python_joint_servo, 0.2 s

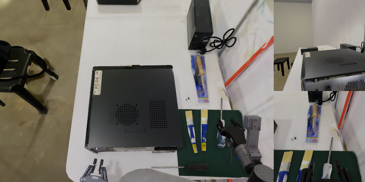R joints -36 45 3 -126 43 25 -14, 394 -258 94, 82 17 -55, 20 -98 0, 47. L joints 85 9 13 -118 22 -54 31, 130 202 163, 100 7 -1, 7 -100 -2, 15. Camera 112 63 831, 42 9 -90, 21 -98 0
right.servo_j([-0.636, 0.783, 0.048, -2.204, 0.753, 0.440, -0.240])
right.gripper.move(0.047)
left.servo_j([1.477, 0.158, 0.219, -2.060, 0.381, -0.947, 0.545])
left.gripper.move(0.015)

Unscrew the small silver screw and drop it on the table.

left.servo_j([1.474, 0.189, 0.239, -2.068, 0.386, -0.946, 0.597])
left.gripper.move(0.014)
